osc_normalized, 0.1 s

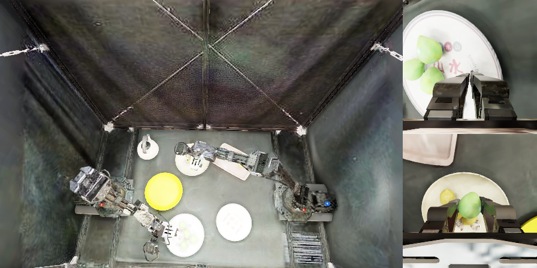R 194 23 71, 4 -3 -100, -95 31 -4, 34. L -172 143 17, -21 -41 -89, 17 88 -45, 0. Camera -233 1 1252, 45 1 -89, 3 -100 0

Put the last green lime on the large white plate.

[-0.085, -0.001, 0.011, 0.020, 0.002, 0.038, 1.00, 0.000, 0.000, 0.000, 0.000, 0.000, 0.000, 1.00]
